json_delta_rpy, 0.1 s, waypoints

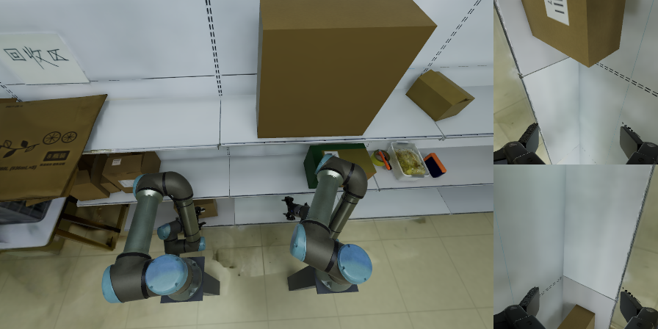R 438 -218 366, 48 39 -79, -85 -4 -53, 88. L 392 305 397, 50 -58 -65, 77 -5 64, 88. Camera -87 43 1757, 53 -2 -85, -5 -100 -1

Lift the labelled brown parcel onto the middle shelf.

{"right": {"position": {"x": 3.4, "y": 15.7, "z": -5.1}, "rotation": {"roll": 2.4, "pitch": -0.5, "yaw": -1.2}}, "left": {"position": {"x": 3.1, "y": 14.6, "z": -7.3}, "rotation": {"roll": -0.6, "pitch": 1.0, "yaw": -2.0}}}
